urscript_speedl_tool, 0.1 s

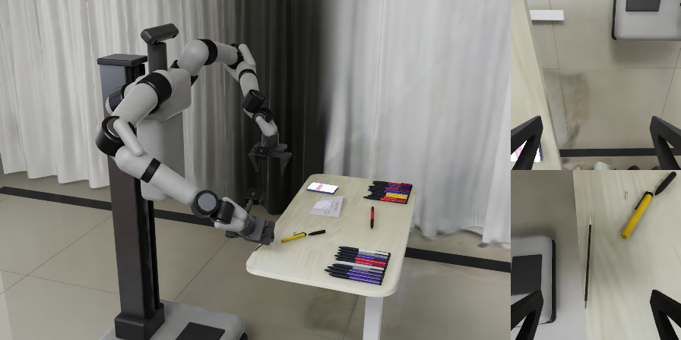R 6 763 1539, 35 66 67, 90 -3 -44, 89. L 50 709 1939, -1 100 1, -94 -1 34, 89. Camera 817, 0 34 94, 100 0 0

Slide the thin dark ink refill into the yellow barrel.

speedl(in_tool([-0.017, -0.017, 0.009, -0.02, -0.04, 0.06]), a=5) # right
rq_move(3) # right
speedl(in_tool([0.000, 0.000, 0.000, 0.00, 0.00, 0.00]), a=5) # left
rq_move(3) # left
